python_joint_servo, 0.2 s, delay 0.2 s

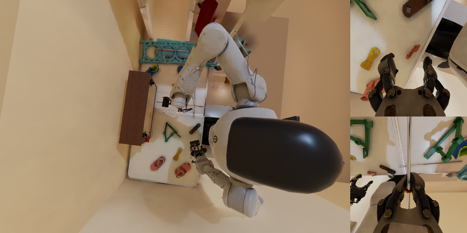R joints 42 -58 -59 -119 75 43 24, 290 -186 206, -10 1 -100, -5 -100 -1, 7. L joints 124 -68 -71 -130 93 -40 -59, 130 133 72, 13 -32 -94, -93 -37 0, 72. Camera 323 -55 1189, 1 -4 -100, -99 -12 0
right.servo_j([0.732, -1.005, -1.028, -2.077, 1.308, 0.748, 0.411])
right.gripper.move(0.007)
left.servo_j([2.164, -1.179, -1.240, -2.276, 1.626, -0.707, -1.033])
left.gripper.move(0.072)

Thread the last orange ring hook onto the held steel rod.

right.servo_j([0.788, -1.095, -1.106, -2.075, 1.144, 0.586, 0.541])
right.gripper.move(0.000)
left.servo_j([2.139, -1.131, -1.211, -2.272, 1.592, -0.661, -1.043])
left.gripper.move(0.071)
